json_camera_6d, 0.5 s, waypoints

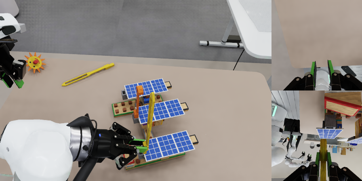R 14 161 596, 83 19 52, -24 -73 65, 19. L -378 -24 634, 0 63 78, 100 6 -5, 31. Camera 738, 0 -64 -77
{"right": {"position": [0.014, 0.161, 0.596], "rotation": [-0.499, 0.660, 0.561, -0.235, -0.727, 0.645], "gripper": 0.019}, "left": {"position": [-0.378, -0.024, 0.634], "rotation": [0.074, -0.773, 0.630, 0.997, 0.058, -0.046], "gripper": 0.031}}

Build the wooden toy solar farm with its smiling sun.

{"right": {"position": [0.006, 0.163, 0.610], "rotation": [-0.486, 0.653, 0.581, -0.244, -0.739, 0.627], "gripper": 0.000}, "left": {"position": [-0.377, -0.025, 0.634], "rotation": [0.075, -0.773, 0.630, 0.997, 0.059, -0.046], "gripper": 0.031}}
